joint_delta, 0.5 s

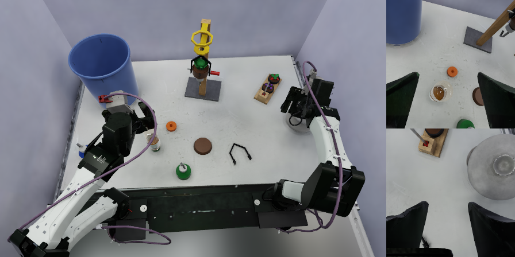R joints -17 72 54 -27 -7 7, 329 -379 169, 71 -9 -70, -28 -95 -17, 64. L joints -35 44 46 -21 -27 -26, 272 200 274, 95 -8 -29, 0 -96 27, 91. Camera -158 35 957, 47 -2 -88, -5 -100 0

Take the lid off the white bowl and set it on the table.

R436600589470564470499
